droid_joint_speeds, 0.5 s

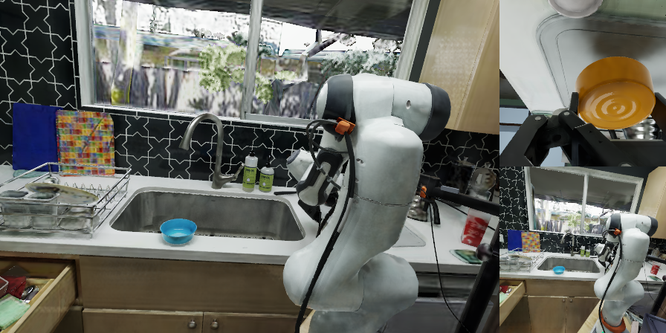R joints -46 -5 -10 -139 -66 127 118, 161 -502 73, -48 -56 -67, 77 -64 -3, 70. Camera -100 486 513, 58 -76 -28, -77 -63 11

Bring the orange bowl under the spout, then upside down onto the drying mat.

[0.02, 0.01, -0.02, 0.01, 0.01, -0.01, 0.00, 0.65]
